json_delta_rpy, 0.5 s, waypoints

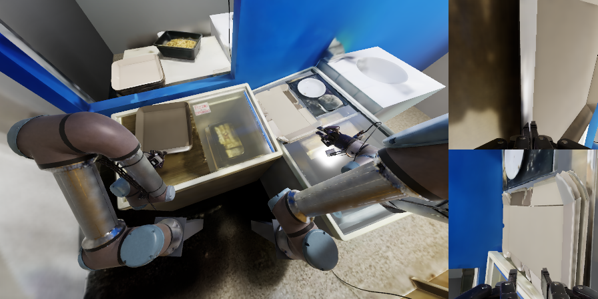R 555 -538 125, 82 41 -39, -32 -24 -92, 30. L 441 413 29, 82 -22 -52, 55 9 83, 3. Camera 99 15 749, 46 2 -89, 2 -100 -1

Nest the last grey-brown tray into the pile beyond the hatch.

{"right": {"position": {"x": 0.1, "y": 0.0, "z": 0.0}}, "left": {"position": {"x": 1.8, "y": 0.6, "z": 41.6}, "rotation": {"roll": 0.5, "pitch": -1.7, "yaw": 0.6}, "grip": 0.00}}
